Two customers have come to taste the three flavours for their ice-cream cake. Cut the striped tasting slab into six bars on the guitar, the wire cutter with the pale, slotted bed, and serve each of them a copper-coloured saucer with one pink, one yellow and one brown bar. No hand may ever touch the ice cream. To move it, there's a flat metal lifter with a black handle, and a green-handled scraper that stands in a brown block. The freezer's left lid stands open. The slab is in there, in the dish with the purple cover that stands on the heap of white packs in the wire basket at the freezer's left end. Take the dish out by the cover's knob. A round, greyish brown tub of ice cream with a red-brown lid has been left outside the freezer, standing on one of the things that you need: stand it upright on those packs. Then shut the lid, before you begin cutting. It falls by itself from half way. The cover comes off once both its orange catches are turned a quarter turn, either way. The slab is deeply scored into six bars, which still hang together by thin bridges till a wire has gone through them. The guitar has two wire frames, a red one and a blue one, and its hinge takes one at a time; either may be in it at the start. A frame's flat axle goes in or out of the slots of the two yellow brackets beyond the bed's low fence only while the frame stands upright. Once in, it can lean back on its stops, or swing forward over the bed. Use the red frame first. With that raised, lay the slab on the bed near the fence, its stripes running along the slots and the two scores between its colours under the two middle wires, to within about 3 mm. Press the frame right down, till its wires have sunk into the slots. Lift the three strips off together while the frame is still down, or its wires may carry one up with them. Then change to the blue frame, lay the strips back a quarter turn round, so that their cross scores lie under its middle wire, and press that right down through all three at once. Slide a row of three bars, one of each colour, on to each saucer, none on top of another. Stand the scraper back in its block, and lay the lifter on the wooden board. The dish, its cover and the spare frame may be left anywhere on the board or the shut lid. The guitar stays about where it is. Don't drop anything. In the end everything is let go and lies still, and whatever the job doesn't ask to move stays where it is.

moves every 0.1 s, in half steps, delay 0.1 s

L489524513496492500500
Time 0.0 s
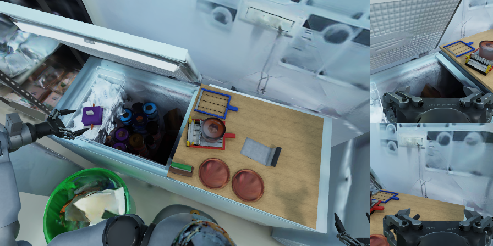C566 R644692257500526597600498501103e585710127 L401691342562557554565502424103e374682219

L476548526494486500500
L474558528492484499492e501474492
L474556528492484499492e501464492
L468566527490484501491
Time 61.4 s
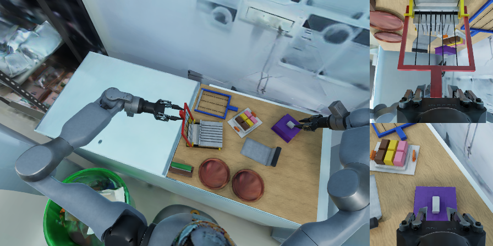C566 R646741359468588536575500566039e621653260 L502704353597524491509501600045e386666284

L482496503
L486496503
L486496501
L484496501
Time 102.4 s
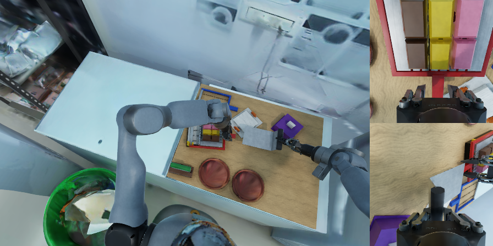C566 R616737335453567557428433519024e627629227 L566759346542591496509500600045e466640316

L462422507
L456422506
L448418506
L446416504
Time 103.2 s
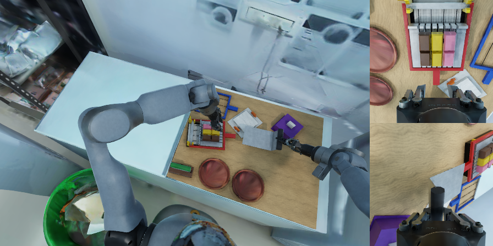C566 R616737335453567557428433519024e627629227 L548727348542591497509499600045e448624305

L496504498e510492495
hold
hold
hold
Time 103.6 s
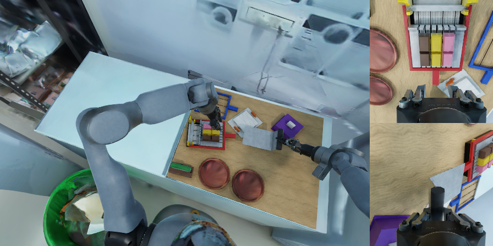C566 R616737335453567557428433519024e626629227 L547727348542591497509499600045e448623304

R473500508500496498490
R445500519500492496490
R428498524500488496490
R432500522498488494490
R439500519498488496490e465482541
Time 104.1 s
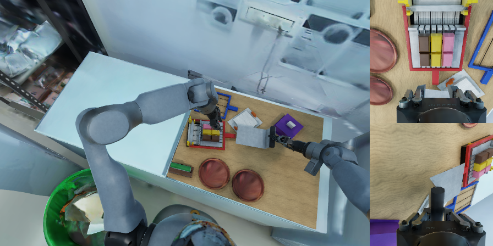C566 R606737339452569554425436515024e623627232 L547727348542591497509499600045e448622304

R447500518500490496490e467484539
R461504513500492496490
R476502506
R481500508
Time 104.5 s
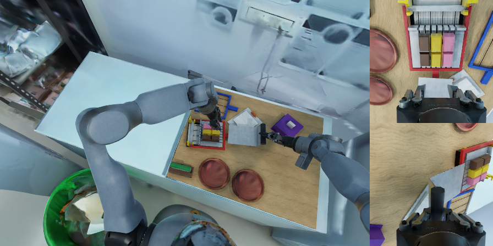C566 R596737342450571550422438511024e618624238 L547727348542591497509499600045e448622304

R479500508500496500490
R477500508
R483500507500496498490e481492518
R486500505e479490516
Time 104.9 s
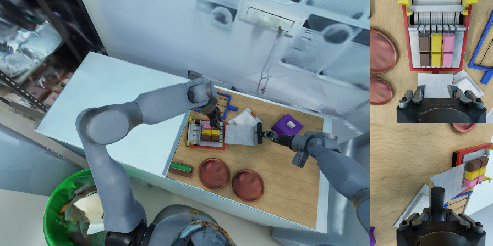C566 R592737343449571549422438509024e616623240 L547727348542591497509499600045e448622304

R490498505
R492498503
R490498505500498500490
R489498507
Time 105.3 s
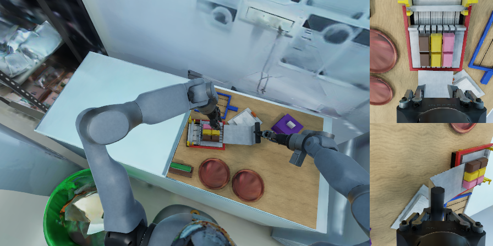C566 R590737344450572548421439508024e614622242 L547727348542591497509499600045e448622304

R490498505
R496500502
Re493496507
Re493496507
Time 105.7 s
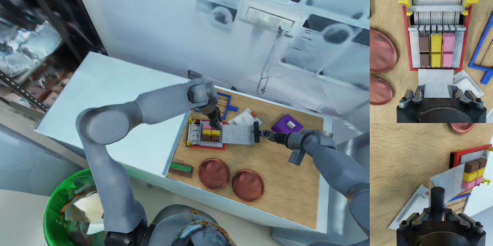C566 R589737344449572548421439508024e613622243 L547727348542591497509499600045e448622304

hold
hold
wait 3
R498508502500498500490
R498518504
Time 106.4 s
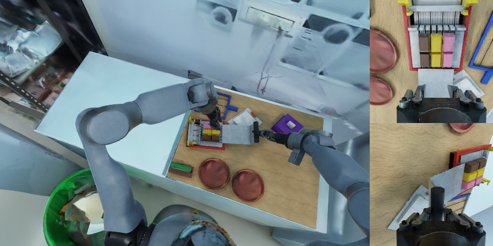C566 R589737344449572548421439507024e612622244 L547727348542591497509499600045e448622304

R496524504500496500490
R492522505
R476514506
R460508503500498502490
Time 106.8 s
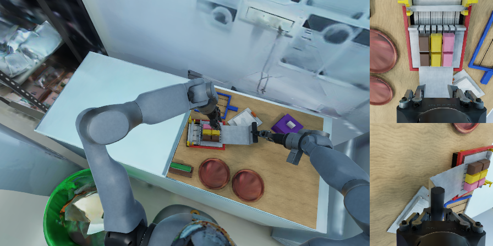C566 R588741346448571547421438506024e613624246 L547727348542591497509499600045e448622304

R450508498
R452506500
R448504498
R448504498498500502490
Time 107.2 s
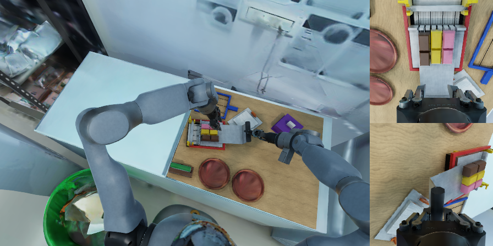C566 R579742347447570547422438505024e610624249 L547727348542591497509499600045e448622304

R450504498
R452502500e479492514
R456502500
R460504499500498502490
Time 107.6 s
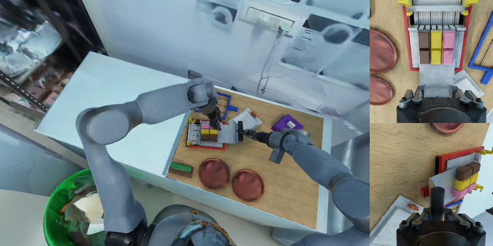C566 R570742347447570547423437506024e607622251 L547727348542591497509499600045e448622304

R464504497
R468504497
R474502498
R490498497498498504490
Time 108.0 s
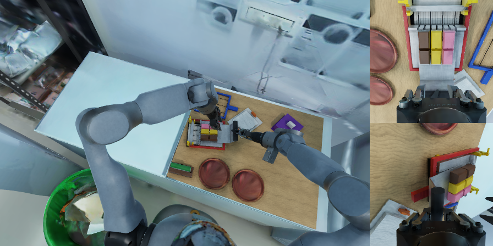C566 R564742348446569548423436506024e605622252 L547727348542591497509499600045e448622304

R502492496499498506490e521510490
R510486497501500508490e525508486
R512482503503500508490
R508488501
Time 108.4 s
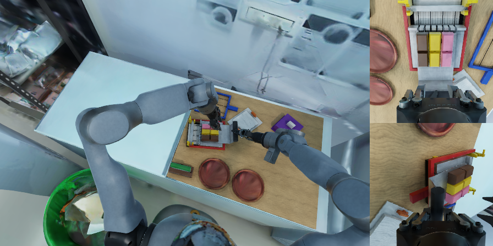C566 R564741347443567547426433505024e608623251 L547727348542591497509499600045e448622304

R504494502
hold
hold
hold
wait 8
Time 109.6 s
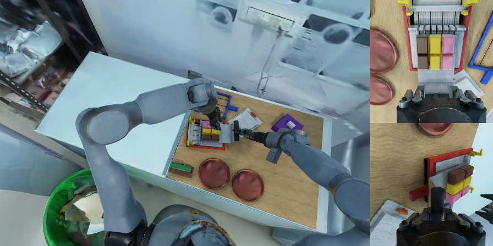C566 R565740347442566547427432505024e609623250 L547727348542591497509499600045e448622304

R508496495500506500490
R517492491500510500490
R529490484500516500490
R532492479500520500490 Le513488493
R538490473500526500490 Le515486491
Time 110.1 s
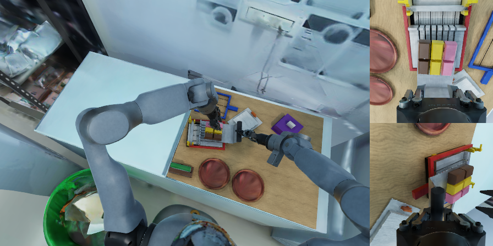C566 R569738345446566552428432511024e610621245 L547727348542591497509499600045e448622303

R544490468500528500490
R549490462500532500490
R555494457498536500490
R554498455498534500490
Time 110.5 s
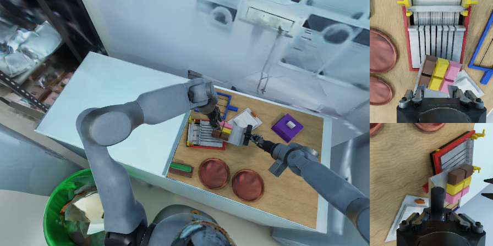C566 R579735339459566563432432527024e611616234 L547727348542591497509499600045e449621302

R554500455500534500490
R555504457500536500490
R552508455500536502490
R552514455498534502490 L514522499e521504506
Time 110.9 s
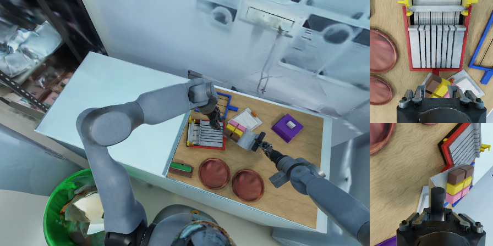C566 R590735331477565572442431543024e612613224 L547727348542591497509499600045e450621303

R554518455498534500490 L528542498e534514517
R555520457500534500490 L530556498
R551526458500534500490 L532554499
R549532460498532500490 L536552499
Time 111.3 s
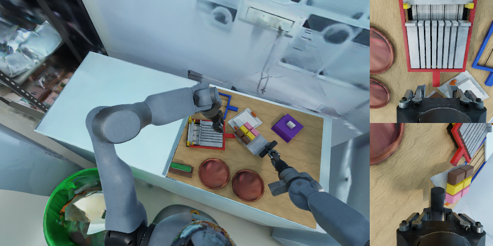C566 R602738324495565576455430556024e615613218 L552735348542591497509499600045e455624305

R545536460498530500490 L534552499
R541538464498526500490 L534550499
R531538467498522502490 L534550499e521546530
R526532476498518500490 L532550499e515548531
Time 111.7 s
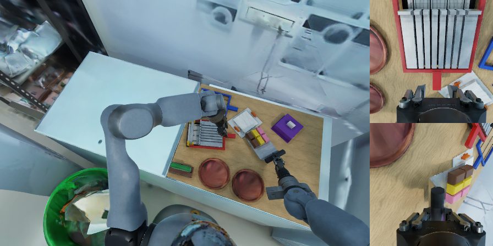C566 R611744317511565576468430564024e618616217 L559745347542591497510499600045e462629310

R522530478498514500490 L530550499
R513524487500508500490 L526546500500500500489
R511524489500508500490e499506530 L524544500500500500489
R507528493e495506539 L514526503500498500460e501532518
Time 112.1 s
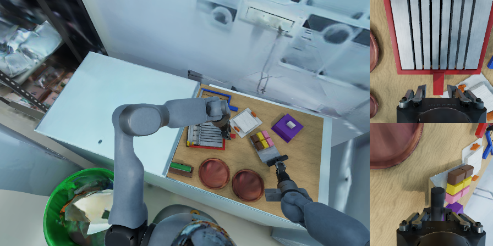C566 R615749314518565574475430567024e622620219 L564755346542591496510499600039e465637315

R503530494 L506508501500498500463e487524513
R504532496500500500490 L502498500498500498476
R504530500 L502500498500500500478
R504520498500500498521e496506528 L502500498500500500478
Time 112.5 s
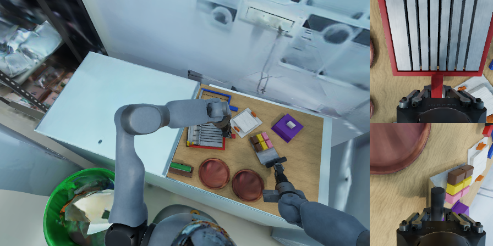C566 R615755313518564574476429567024e623623225 L565757347541591497509499600022e465641317

R504506500500500498521e488496521 L502500498500500500478
R504504498498498498518
R504506496498500500505
R504506496
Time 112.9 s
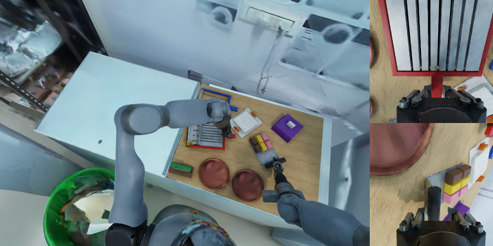C566 R615755313518564575476429566043e623624227 L565757347541591497509499600022e464641317

R504506496
R504506496
R504506496 L500470498497500486490
R503506494 L498440500496500472490
R504506496 L498448498498500476490
R502504496484496505500e459464515 L494448499498500478490
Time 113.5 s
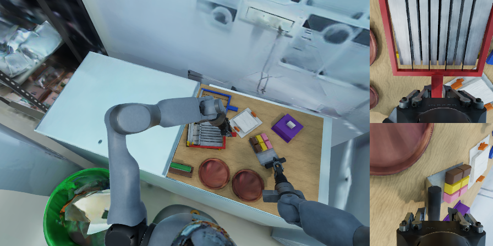C566 R615756313518564575476429566044e622623228 L565751347552586496509500600022e456640316

R500506494473492512500e441442511 L490436499498502470490
R508490505484492505500 L492450501498500478490e435510495
R512496503483494507500 L488454501498500480490
R504502498473492512500 L482440500498500470490
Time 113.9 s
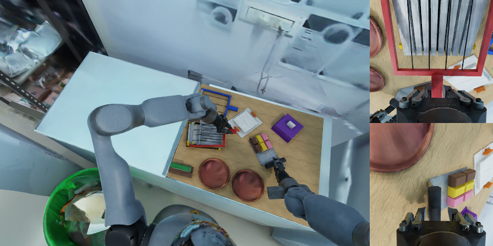C566 R614757312509575565478437575044e615616229 L563740347565576494509500600022e443641315

R511492507482494505500 L484452501498500478490
R511494507483494507500 L480454500498500478490
R502500498473490514500 L472442500498502470490
R511492509485494507500 L478456502498500478490
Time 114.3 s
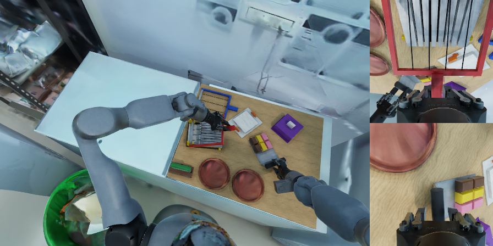C566 R613758311498586551478450584044e611613229 L559730347578562493509500600022e430645313

R511494509486494505500 L476460502499500482490
R500502496477492510500 L464448503498500474490
R506498505481494508500 L466452503498500476490
R508498505481492510500 L462456503498500480490
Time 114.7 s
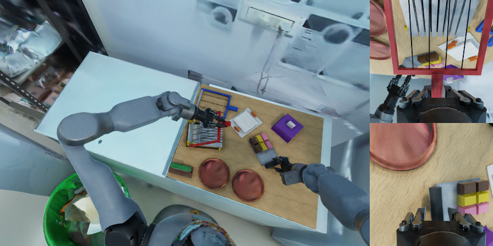C566 R614757311489592538477460589044e609613232 L553721348587548492509500600022e417649309

R504502500475490512500 L452452504498500478490
R508500505481494508500 L460460505499500482490
R509500507479492508500 L460468505499500484490
R504502500471490514500e523540536 L450464506500500480490
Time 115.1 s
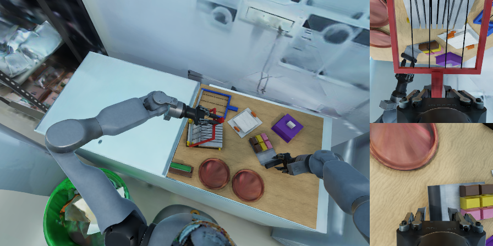C566 R613756310480595522475473593044e609617239 L544713349593536491509501600022e407654304

R508500505469488515500e533554537 L442464507499500482490
R509500507471490514500 L442468507499500486490
R507500509471490514500 L438472507499500490490
R508502505469488515500e540584541 L436476507499500492490
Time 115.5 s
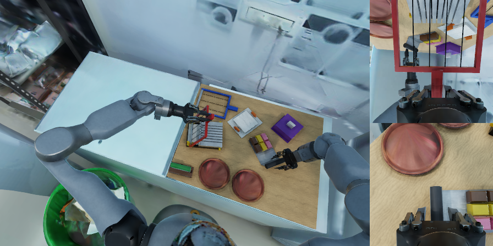C566 R613756309467594497469492595044e614626247 L533707350596525491509501600022e399659298

R511502507483492507500e549566506 L437482509499500492490
R509502513 L437486509501500492490
R502500506502500500460 L443492509501498494490
R502502498500500498460e526516480 L449496508500498494490
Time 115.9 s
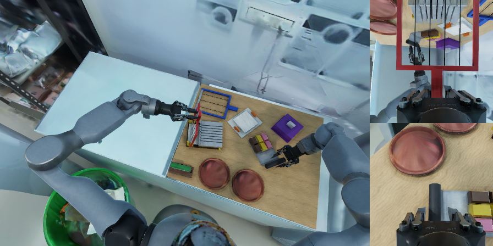C566 R614756310462592486465500594038e619636251 L520703351598520491510500600022e392662292

R500502496498500498469e524516480 L470498506
R496502498500500502477 L488500505
R498502498500500500477 L498484502
R498502498500500500477 L498468502
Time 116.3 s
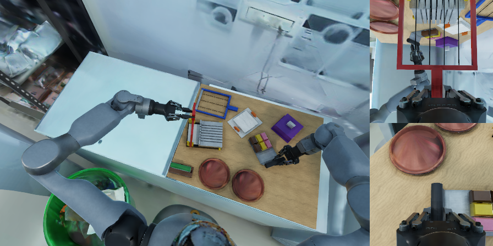C566 R614756310463592486466500594024e623638248 L515702351598518491509500600022e390664289

Re521518484 L498462502
Re526524480 L498476502
L498482502
L498482502
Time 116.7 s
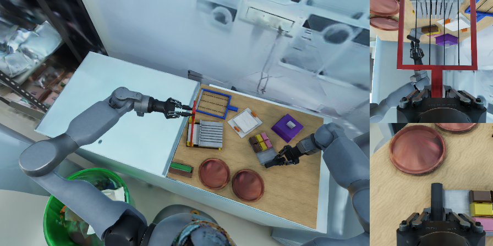C566 R614756310463592487466500594024e626641245 L515697352598518491509500600022e389663288

L500478502
Re517520487 L498482500
Re521522484 L498484500
L498486502
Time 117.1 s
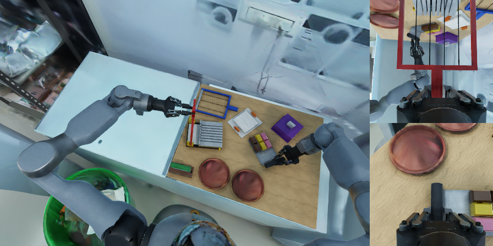C566 R614756310463592487466500594024e627642244 L515694352598518491509500600022e389663287

L500486502
L500486502
L498488502
Re509512493 L498494502
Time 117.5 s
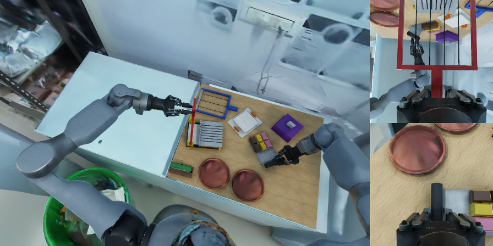C566 R614756310463592487466500594024e629643243 L515692352598518491509500600022e389663287

Re509512493
hold
hold
hold
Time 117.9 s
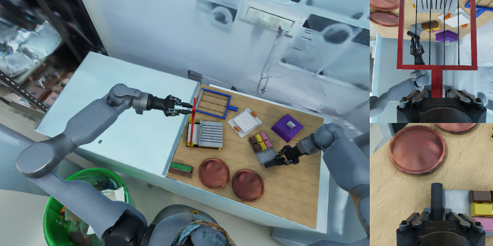C566 R614756310463592487466500594024e630645242 L515692351598518491509500600022e390661288

hold
L514478519501502516490
L529458538505502532490
L526468544509502535490
L506506544507502538490
L489544541505502538490
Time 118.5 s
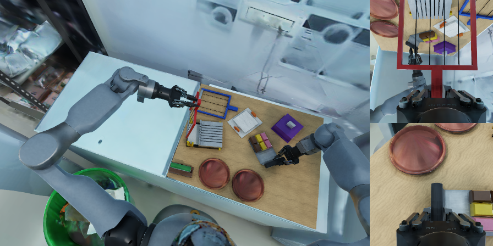C566 R614756310463592487466500594024e630645242 L519688357592539489511500599022e397652293

L485552537507502534490
L481564532504502530490
L480564526504502528490
L478568524504502528490
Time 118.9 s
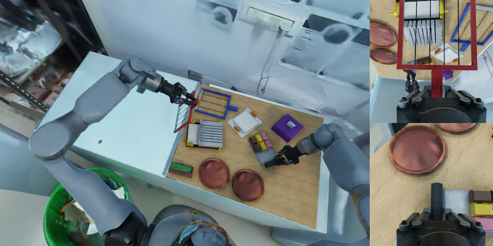C566 R614756310463592487466500594024e630645242 L517699364580560489514499599022e406645298

L478566524504502528490
L478568524504502528490
L478568522504504528490
L478566522504504528490
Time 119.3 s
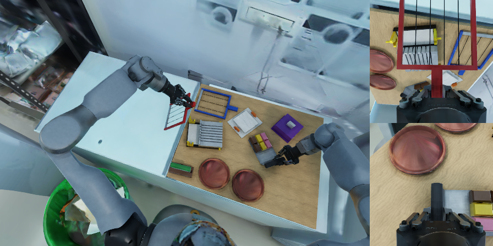C566 R614756310463592487466500594024e630645242 L512713368566575490517498599022e413641302

L478566524504502528490
L476566524504502530490
L476566526506504530490
L478564528509504531490
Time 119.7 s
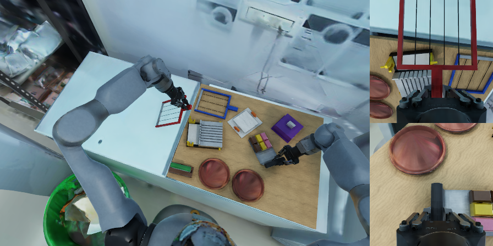C566 R614756310463592487466500594024e630645242 L508726372549587491520498598022e423639307

L478566528507504534490
L480566528507506534490
L478566530509504533490
L478564530509504533490
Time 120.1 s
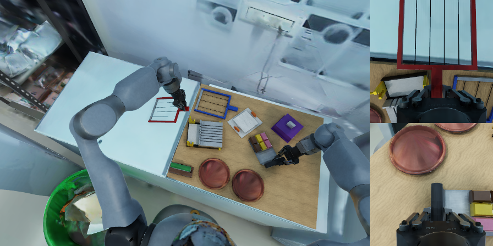C566 R614756310463592487466500594024e630645242 L504739378527596495525498597022e436638311

L480564528509506533490
L478566528509504533490
L478566526509504533490
L480564524508504529490
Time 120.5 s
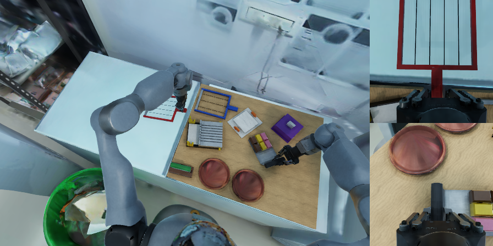C566 R614756310463592487466500594024e630645242 L500752383503600501529499596022e450640316

L482560522508504527490
L483550515506502520490
L491540509505502510490
L491534509
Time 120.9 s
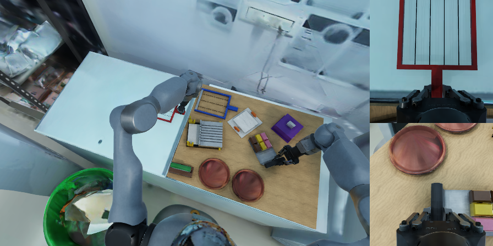C566 R614756310463592487466500594024e630645242 L498763386488599505532499595022e461645319

L494536502
L496524500500500502524
L496508502500498502524
L498500504500498500520
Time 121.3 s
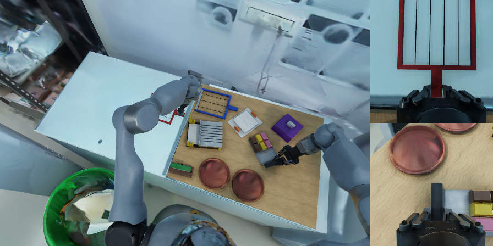C566 R614756310463592487466500594024e630645242 L497768386487599506532499595031e462647320

L498502500500500500506
L496502500
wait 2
L500480498
L504458498
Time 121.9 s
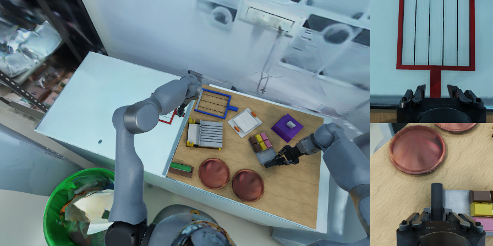C566 R614756310463592487466500594024e630645242 L497768387487599506532499595044e462647320

L506444500
L508446497
L504470498e492490495
L500490500e492502501
